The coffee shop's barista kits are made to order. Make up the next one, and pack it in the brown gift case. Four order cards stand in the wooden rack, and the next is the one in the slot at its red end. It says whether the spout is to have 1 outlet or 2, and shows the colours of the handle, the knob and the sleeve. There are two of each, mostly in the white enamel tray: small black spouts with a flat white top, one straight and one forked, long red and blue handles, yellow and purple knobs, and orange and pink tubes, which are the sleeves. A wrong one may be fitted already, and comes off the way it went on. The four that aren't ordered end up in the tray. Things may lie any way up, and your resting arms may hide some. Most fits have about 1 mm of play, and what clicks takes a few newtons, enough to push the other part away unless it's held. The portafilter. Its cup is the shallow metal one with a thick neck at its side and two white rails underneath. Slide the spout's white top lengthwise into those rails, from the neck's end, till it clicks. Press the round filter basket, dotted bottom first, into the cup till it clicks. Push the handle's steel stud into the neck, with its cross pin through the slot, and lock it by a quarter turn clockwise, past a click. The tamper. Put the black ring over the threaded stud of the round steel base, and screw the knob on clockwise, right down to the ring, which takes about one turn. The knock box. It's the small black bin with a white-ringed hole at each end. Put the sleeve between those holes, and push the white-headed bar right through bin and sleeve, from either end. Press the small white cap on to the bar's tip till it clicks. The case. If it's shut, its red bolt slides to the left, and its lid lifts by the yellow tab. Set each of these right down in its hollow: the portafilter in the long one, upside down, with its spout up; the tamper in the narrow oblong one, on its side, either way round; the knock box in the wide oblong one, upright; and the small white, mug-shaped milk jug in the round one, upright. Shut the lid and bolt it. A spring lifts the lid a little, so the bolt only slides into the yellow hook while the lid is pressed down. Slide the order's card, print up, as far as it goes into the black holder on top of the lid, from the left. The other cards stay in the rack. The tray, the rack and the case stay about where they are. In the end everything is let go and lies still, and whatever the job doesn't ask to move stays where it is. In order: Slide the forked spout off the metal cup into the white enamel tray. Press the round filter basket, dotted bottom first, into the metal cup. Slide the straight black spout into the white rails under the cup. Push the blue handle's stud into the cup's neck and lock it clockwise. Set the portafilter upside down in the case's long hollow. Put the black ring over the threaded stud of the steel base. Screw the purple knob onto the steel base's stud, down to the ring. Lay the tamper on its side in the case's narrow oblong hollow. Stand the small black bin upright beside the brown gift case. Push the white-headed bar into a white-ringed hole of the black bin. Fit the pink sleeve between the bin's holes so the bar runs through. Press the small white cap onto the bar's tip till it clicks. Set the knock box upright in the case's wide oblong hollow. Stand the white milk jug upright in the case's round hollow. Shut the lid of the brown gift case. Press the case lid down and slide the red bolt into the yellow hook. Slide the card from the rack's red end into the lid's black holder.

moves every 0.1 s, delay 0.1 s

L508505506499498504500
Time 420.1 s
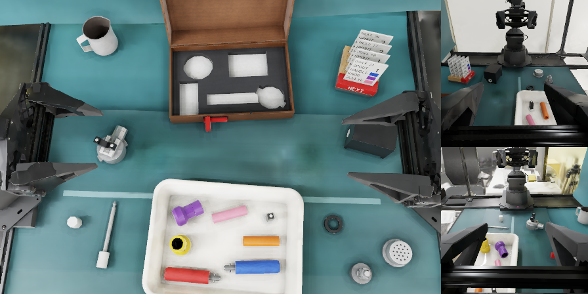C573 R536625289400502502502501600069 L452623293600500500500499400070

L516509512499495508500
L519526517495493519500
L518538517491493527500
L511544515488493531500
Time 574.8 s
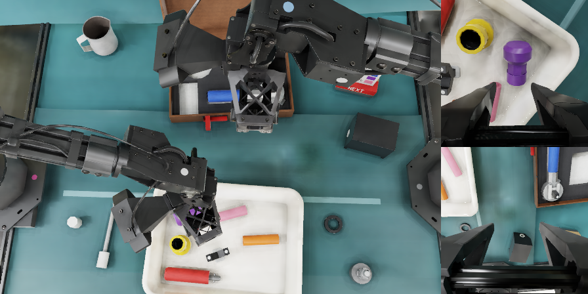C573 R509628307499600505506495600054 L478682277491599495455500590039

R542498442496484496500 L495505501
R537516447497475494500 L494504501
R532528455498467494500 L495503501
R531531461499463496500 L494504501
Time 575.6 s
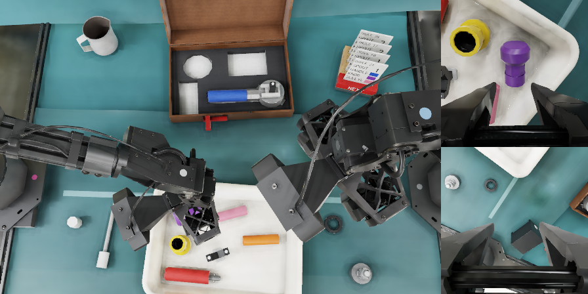C573 R535636279500600501438499578054 L477683277490599496457500590039

R541541476500460496500
R542542478500461496500
R525536484500467498500
R509529490500472499500
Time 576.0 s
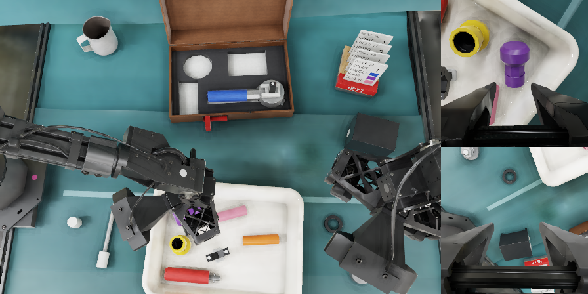C573 R547645272498600500409498542054 L477683277490599496457500590039

R511544498502483490500
R522561502505492481500
R521577502505497483500
R516584501503497488500
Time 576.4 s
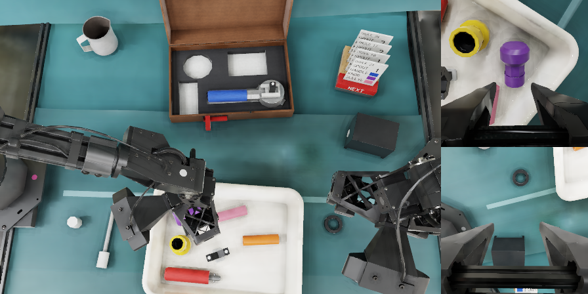C573 R551660273507600503405506530054 L477683277490599496457500590039

R507579498501497495500
R502571497500497499500
R494550495498498504500
R489532493498497507500
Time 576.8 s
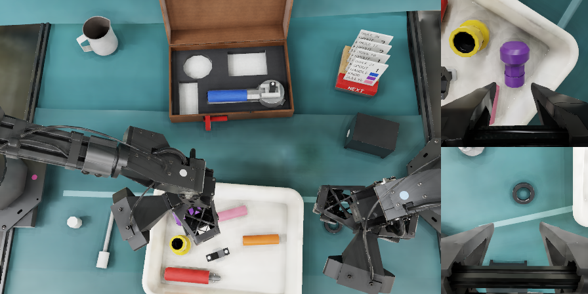C573 R549680272502600502405502530054 L477683277490599496457500590039

R495520495499498503500
R504516497500498498500
R509515499501498495500
R510515499501498494500
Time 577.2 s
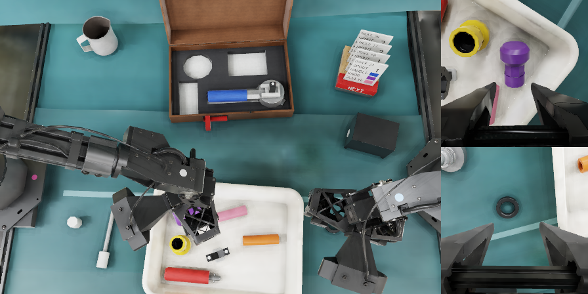C573 R545682271494600500405495530054 L477683277490599496457500590039

R510514499501497494500
R511515499502498494500
R508510499501498496500
R505506499501499497500
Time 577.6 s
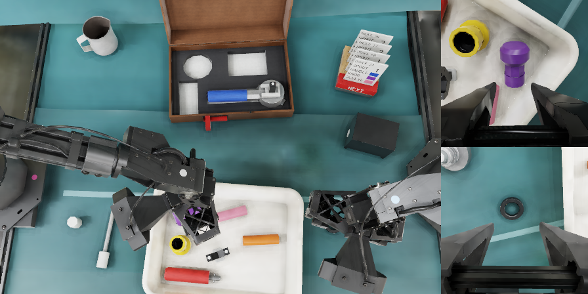C573 R547684271498600500404498529054 L477683277490599496457500590039

R502503500
R501501500
hold
hold
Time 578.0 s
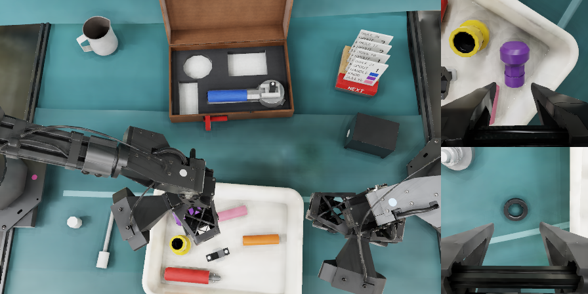C573 R548685271500600501404500528054 L477683277490599496457500590039

hold
R508512502501500496500
R515524505502500491500
R511529503501500494500
R503528500500500499500
R495520499499500503500
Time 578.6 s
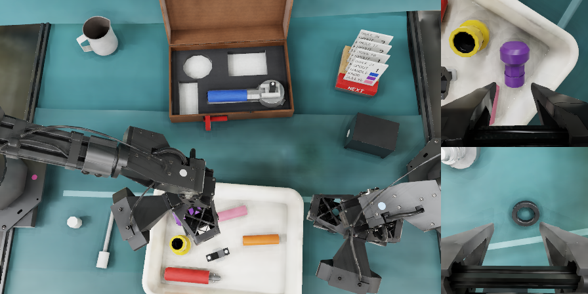C573 R550694272506600502404505529054 L477683277490599496457500590039

R493514498498500505500
R494508499498500504500
R497504499499500503500
R499502501
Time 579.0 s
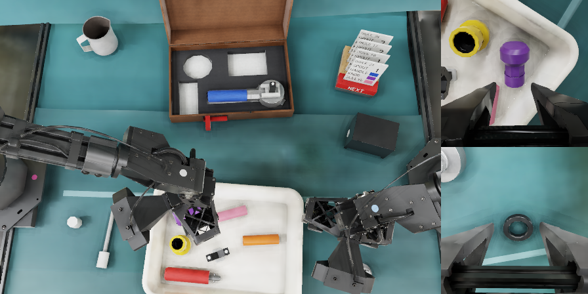C573 R548697271501600500404501529054 L477683277490599496457500590039

hold
hold
R501501502
R501501502500500500460
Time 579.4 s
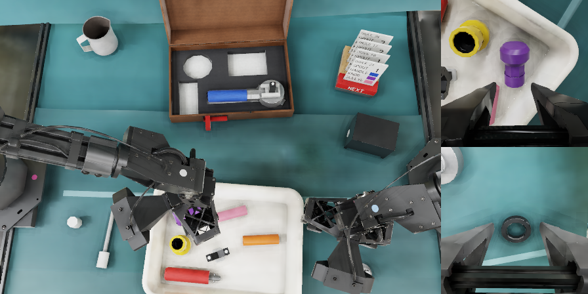C573 R547697271500600500404500528054 L477683277490599496457500590039

R501501501500500500460
R501500501500500500460
R501500501500500500467
R501500501500500500467
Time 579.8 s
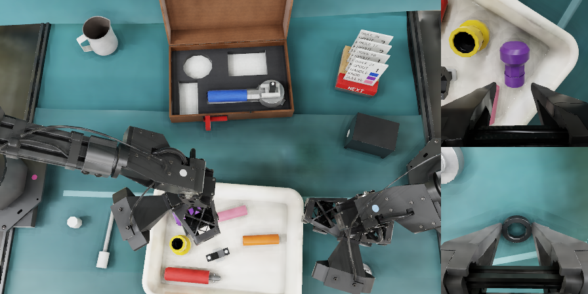C573 R548697271500600500404500528034 L477683277490599496457500590039

R501500500500500500467
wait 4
R489483495498499506490
R478466491497499512490
R482456470497492509490
R490454449498486504490
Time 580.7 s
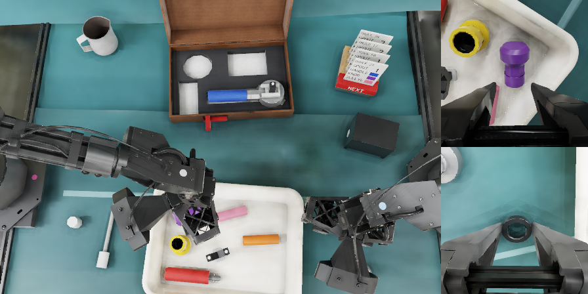C573 R544690268493600498404494526034 L477683277490599496457500590039

R511461443500491498490
R525467448501499495490
R531479464501516496490
R533488476501529497490
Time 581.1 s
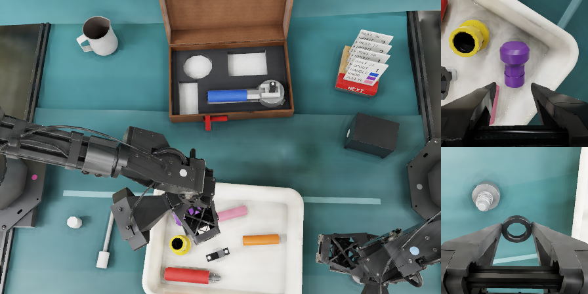C573 R552680252499600500403499526034 L477683277490599496457500590039

R525503488501537498490
R521515496502539497490
R509518498501530500490
R501518496499519502490
